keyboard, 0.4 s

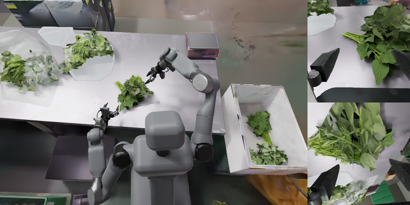R -65 1058 766, -63 77 -10, -9 -20 -98, 87. L -316 1119 582, 20 30 93, 98 2 -22, 88. Camera 1251, 0 88 47, 100 1 0

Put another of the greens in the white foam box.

R> a14 f1 w3 q2 j1
